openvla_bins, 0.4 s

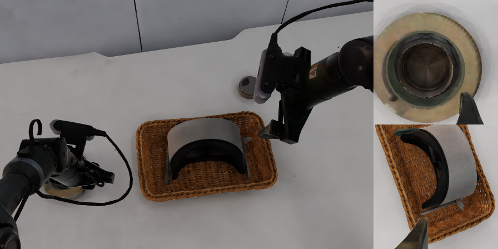R 146 -33 745, -41 24 88, 23 -91 35, 100. L -223 111 902, 4 29 96, 99 14 -8, 41. Camera 926, 0 -47 -89

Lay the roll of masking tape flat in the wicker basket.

100 129 165 120 120 99 255 127 128 127 129 128 128 103
